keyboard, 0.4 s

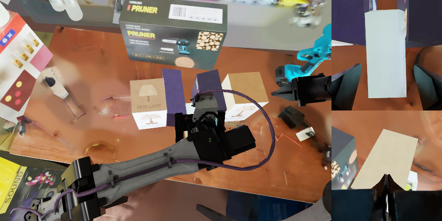R 350 545 276, -23 91 35, 10 38 -92, 0. L 95 602 181, -5 68 74, 100 0 7, 87. Camera 708, 0 93 37, 100 0 0

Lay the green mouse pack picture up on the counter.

L> d1
